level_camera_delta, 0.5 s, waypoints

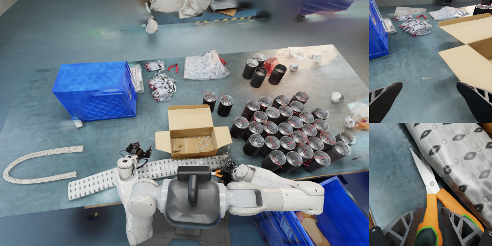R 237 1272 344, -46 86 21, 42 0 91, 30. L -258 1120 498, 23 56 79, 96 2 -29, 82. Camera 1288, 0 86 51, 100 0 0

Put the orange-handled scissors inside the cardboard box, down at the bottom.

R499484492500500500470
